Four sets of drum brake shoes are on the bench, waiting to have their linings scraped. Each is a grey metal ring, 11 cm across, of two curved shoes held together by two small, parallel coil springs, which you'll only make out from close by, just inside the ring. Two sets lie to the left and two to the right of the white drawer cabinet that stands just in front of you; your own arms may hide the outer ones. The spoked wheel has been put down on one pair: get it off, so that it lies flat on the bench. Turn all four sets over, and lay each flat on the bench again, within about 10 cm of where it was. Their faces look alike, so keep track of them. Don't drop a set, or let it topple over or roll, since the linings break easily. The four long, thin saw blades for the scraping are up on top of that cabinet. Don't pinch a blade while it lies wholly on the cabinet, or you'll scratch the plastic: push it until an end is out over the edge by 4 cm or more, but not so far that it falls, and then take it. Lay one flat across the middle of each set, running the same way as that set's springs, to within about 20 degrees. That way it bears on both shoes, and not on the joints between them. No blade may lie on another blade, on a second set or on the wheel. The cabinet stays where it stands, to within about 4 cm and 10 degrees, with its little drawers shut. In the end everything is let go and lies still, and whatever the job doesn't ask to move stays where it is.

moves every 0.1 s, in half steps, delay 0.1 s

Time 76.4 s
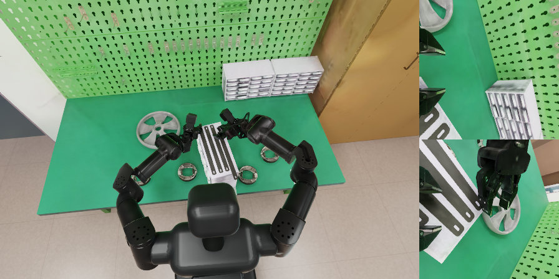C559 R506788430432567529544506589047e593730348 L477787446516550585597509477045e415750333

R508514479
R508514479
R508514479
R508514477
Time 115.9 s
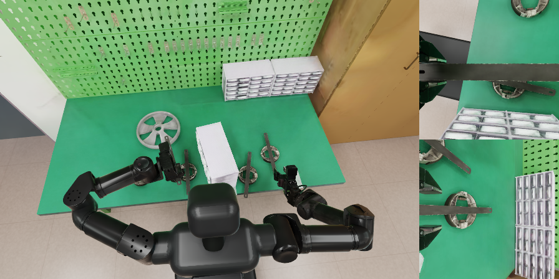C559 R596817390491549586599499511045e634731290 L458786360509599506594489532023e382723309

L423512504
L453506503
L456514502
L444522500502498500490
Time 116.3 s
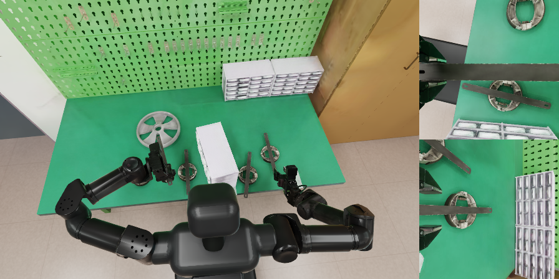C559 R596817390491549586599499511045e634731290 L447788360509599506594489532023e378723301

L430530501
L458518502
L460524502
L450534501
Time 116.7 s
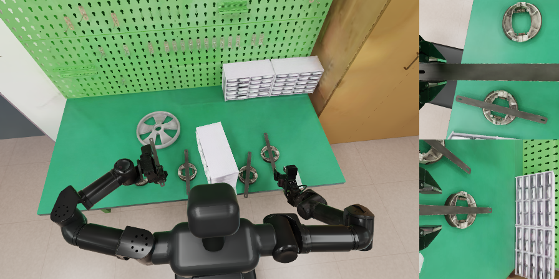C559 R596817390491549586599499511045e634731290 L437792360509599507594489532023e376723295

L436544498498496500490
L460526498
L464532500
L458544502
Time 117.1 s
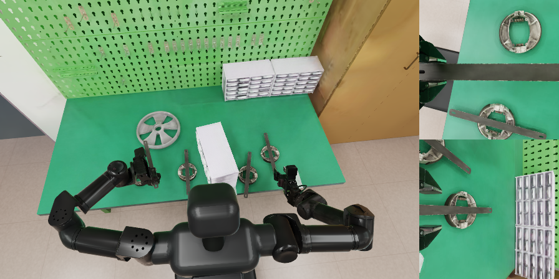C559 R596817390491549586599499511045e634731290 L427799360510599507594489533023e375724292

L446554497
L466534497
L468534499500496502490
L462546502
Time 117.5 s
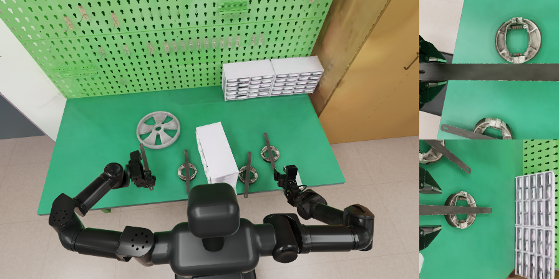C559 R596817390491549586599499511045e634731290 L419807361509599507593489534023e374725291

L452558497
L468536497
L470536497
L464548500
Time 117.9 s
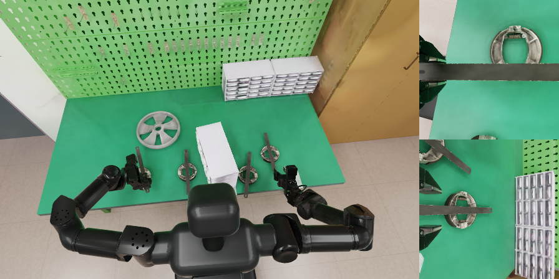C559 R596817390491549586599499511045e634731290 L412816361509599507593489535023e375727290

L454556497
L472536497
L484534498498498500490
L492538501
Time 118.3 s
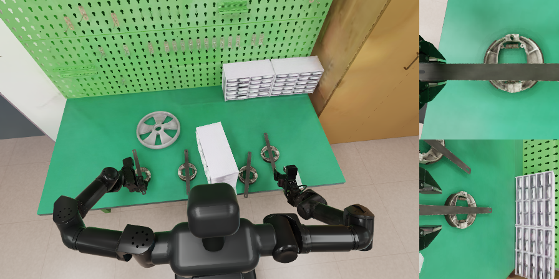C559 R596817390491549586599499511045e634731290 L405825360509599507593489535023e375728292

L490540497
L492530497
L496524500
L498520502
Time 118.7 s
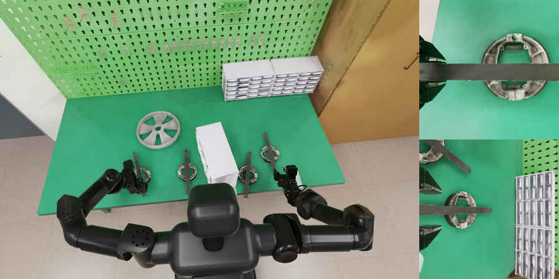C559 R596817390491549586599499511045e634731290 L404832360509599506593489535023e376730294

L500518500
L498516500
L500516500
L500516500
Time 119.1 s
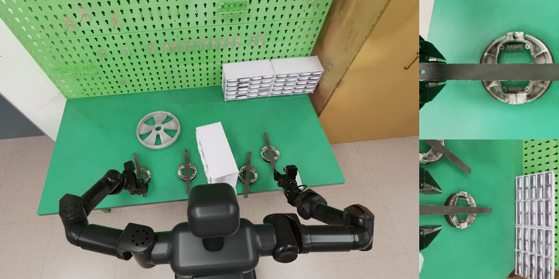C559 R596817390491549586599499511045e634731290 L404835360509599506593489535023e376731295

L500514500
L500508502
hold
hold
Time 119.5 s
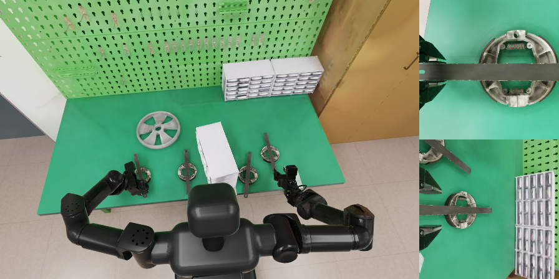C559 R596817390491549586599499511045e634731290 L404837360509599506593489535023e377732296

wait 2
L498508500
L498516498
L498520496
L498520496500502500490
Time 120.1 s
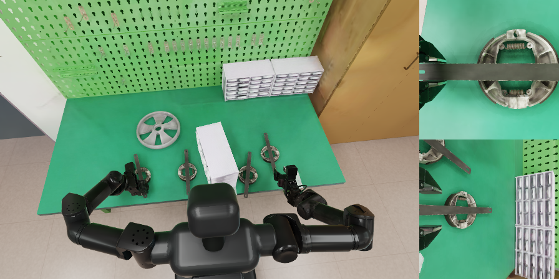C559 R596817390491549586599499511045e634731290 L404839360509599507593489535023e377733296

L498512498500502500524
L500504498500500500524
L500500500500500500520
L500500498500500500507
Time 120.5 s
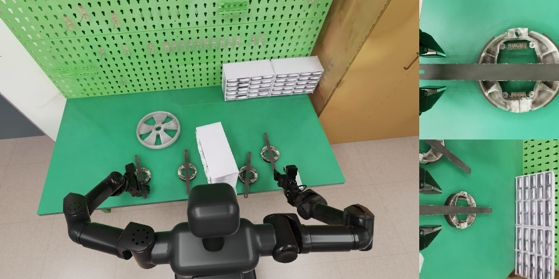C559 R596817390491549586599499511045e634731290 L403841360509599507593489535042e377734297

hold
hold
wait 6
L500478500
L500454500
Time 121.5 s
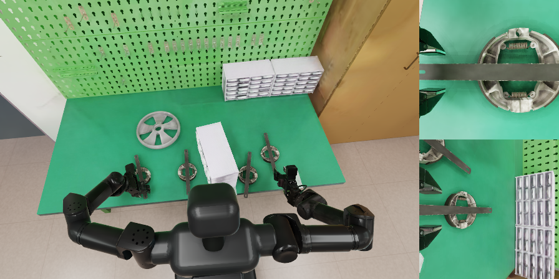C559 R596817390491549586599499511045e634731290 L403841359509599506593489535046e377733296

L506436497
L512430485
L517426470
L520424462
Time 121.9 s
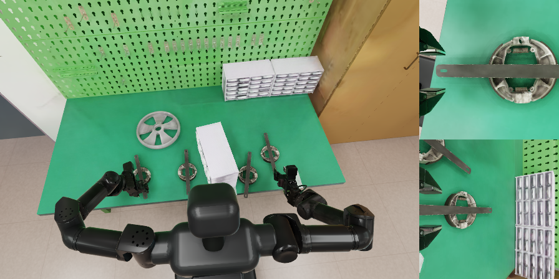C559 R596817390491549586599499511045e634731290 L404829356508599506593490535046e375729290

L518438466
L515452475
L509474489
L504490500
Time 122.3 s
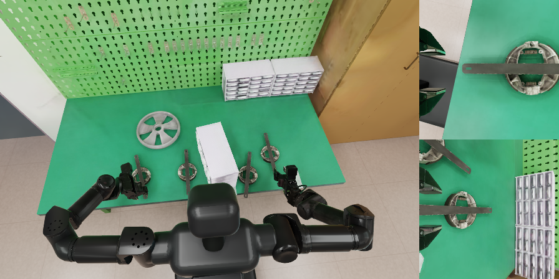C559 R596817390491549586599499511045e634731290 L407818349509599506593490535046e373725280

hold
hold
hold
hold
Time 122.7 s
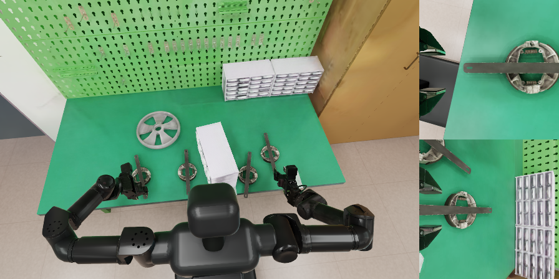C559 R596817390491549586599499511045e634731290 L407818349509599507593489535046e373725280

hold
hold
hold
hold
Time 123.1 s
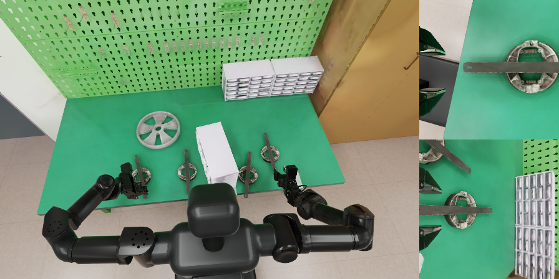C559 R596817390491549586599499511045e634731290 L407818349509599507593489535046e373725280

hold
hold
hold
hold
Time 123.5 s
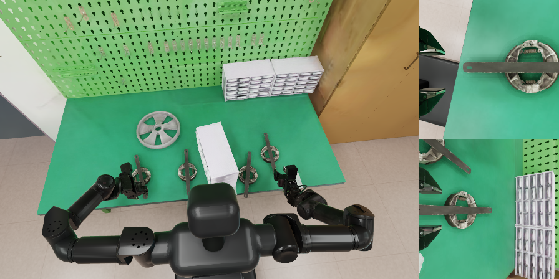C559 R596817390491549586599499511045e634731290 L407818349509599507593489535046e373725280

done
